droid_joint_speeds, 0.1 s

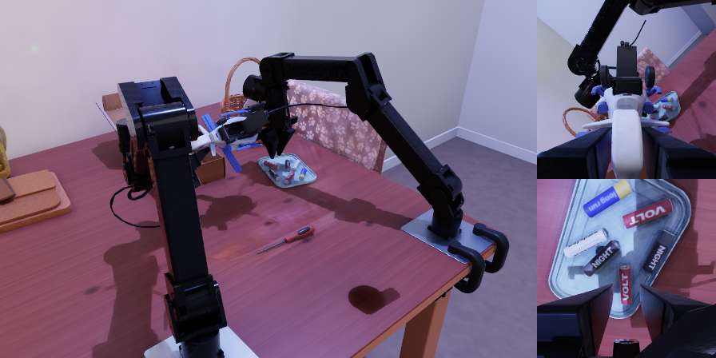R joints 17 141 132 -81 0 5, 451 -163 51, 0 0 -100, -22 98 0, 27. L joints -10 109 52 49 73 -125, 371 77 183, 12 -99 -5, -67 -5 -75, 24. Camera -486 516 633, 71 -50 -50, -57 -82 0

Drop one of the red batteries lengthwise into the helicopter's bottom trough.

[0.00, 0.25, 0.13, 0.13, 0.00, 0.00, 0.68, -0.47, 0.17, -0.66, 1.11, -0.90, -1.20, 1.00]
